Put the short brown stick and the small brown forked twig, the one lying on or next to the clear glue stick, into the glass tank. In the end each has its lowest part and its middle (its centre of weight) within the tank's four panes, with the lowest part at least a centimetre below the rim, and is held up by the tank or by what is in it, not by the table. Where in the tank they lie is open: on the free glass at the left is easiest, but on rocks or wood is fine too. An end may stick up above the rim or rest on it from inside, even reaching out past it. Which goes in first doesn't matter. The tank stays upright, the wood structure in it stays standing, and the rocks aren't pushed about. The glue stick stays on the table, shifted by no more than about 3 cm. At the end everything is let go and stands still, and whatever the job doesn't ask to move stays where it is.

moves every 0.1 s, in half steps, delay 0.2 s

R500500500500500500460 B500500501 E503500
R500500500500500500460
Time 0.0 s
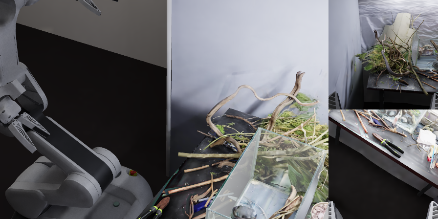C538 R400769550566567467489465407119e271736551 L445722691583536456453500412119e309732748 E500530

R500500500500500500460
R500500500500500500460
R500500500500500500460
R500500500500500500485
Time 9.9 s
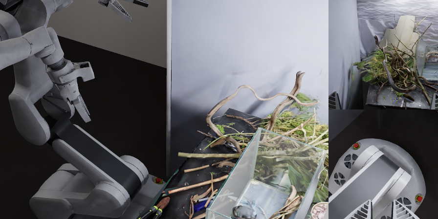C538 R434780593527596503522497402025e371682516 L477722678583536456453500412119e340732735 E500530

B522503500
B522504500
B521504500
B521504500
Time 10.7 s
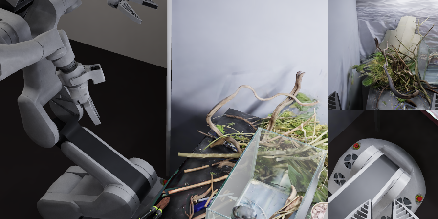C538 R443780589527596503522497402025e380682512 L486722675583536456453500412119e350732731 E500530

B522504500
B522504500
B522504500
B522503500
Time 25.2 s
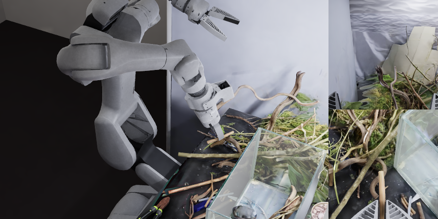C538 R551762551533592518537505407007e455662490 L561722645583536456453500412119e425732701 E500530

R567434434504496500494
R568442431504496503494
R566446432504496503494
R565448435504496503494
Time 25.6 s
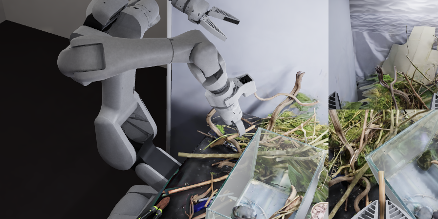C538 R565746537535591523541507409007e458663491 L561722645583536456453500412119e425732701 E500530

R566446437505496504494
R540470464e541490524
R513496491e515492512
hold
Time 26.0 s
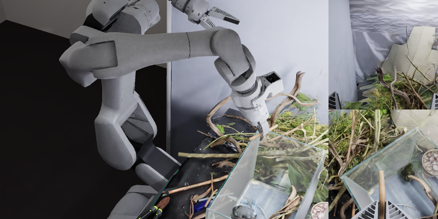C538 R577736525532591526543511410007e466663494 L561722645583536456453500412119e425732701 E500530

R505496504
R505498504
R502498504
R502498504
R502498504
R502498504
R502498504
R502498504
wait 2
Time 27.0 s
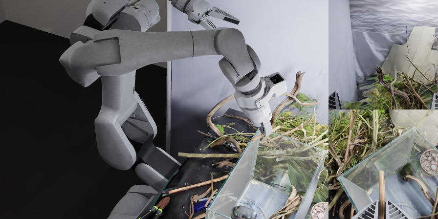C538 R577737526532591526543511410007e468662495 L561722645583536456453500412119e425732701 E500530

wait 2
R508516503501502502494e509506500
R525560505505506506494e533526503
R543624509512514514494e565556505
R552686514515522520494e588586509
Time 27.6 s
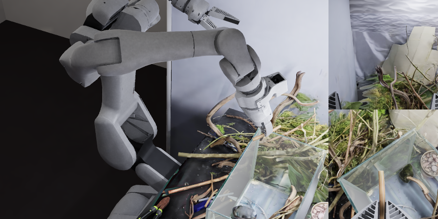C538 R580739526532591527541512410007e472665495 L561722645583536456453500412119e425732701 E500530

R552730523516528523494e596612516
R540754529515530524494e594632526
R523756536510528524494e582640532
R505734540507526521494e564634537
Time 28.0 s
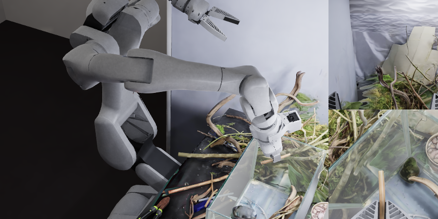C538 R591779529526591532521527406007e486682498 L561722645583536456453500412119e425732701 E500530

R491692539505520518494e544612533
R485626528502512512494e524576524
R489558514501504506494e511536512
R495518507
